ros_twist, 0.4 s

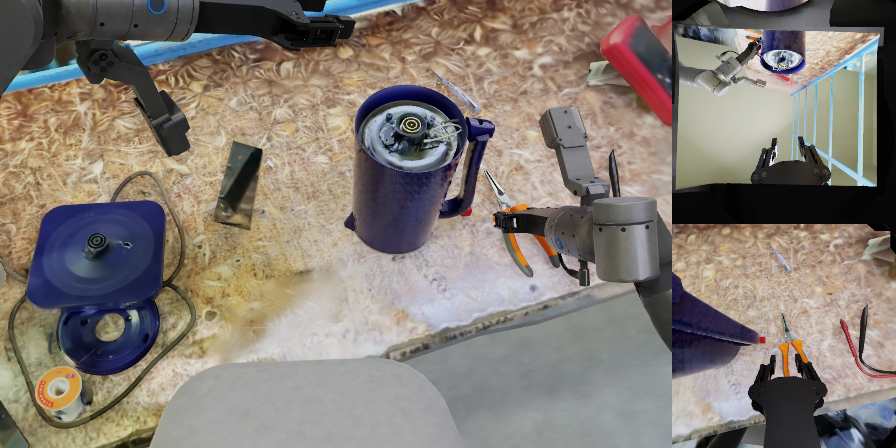R 489 -263 58, 60 12 -79, 17 -99 -2, 37. L 468 4 416, 45 -78 -44, 83 54 -11, 39. Camera 19 6 803, 52 -2 -85, 0 -100 3

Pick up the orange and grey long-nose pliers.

right_twist: {linear: {x: 0.001, y: 0.001, z: -0.004}, angular: {x: -0.03, y: 0.06, z: 0.06}}
right_gripper: {position: 0.035}
left_twist: {linear: {x: 0.003, y: -0.014, z: 0.002}, angular: {x: 0.09, y: -0.07, z: -0.07}}
left_gripper: {position: 0.038}
